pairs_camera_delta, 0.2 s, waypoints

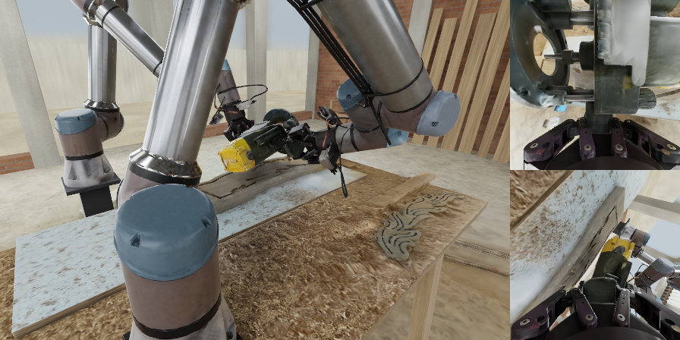R 110 -66 830, -69 8 72, -57 -67 -48, 62. L -33 -85 1018, 31 91 28, -69 42 -59, 38. Camera 399, -1 -93 -36

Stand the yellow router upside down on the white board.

R: position x=-7 y=-6 z=-12 rotation rx=+2.0 ry=-1.3 rz=-2.2 grip=-41 | L: position x=-9 y=-7 z=-20 rotation rx=+1.5 ry=-1.0 rz=-3.0 grip=-38
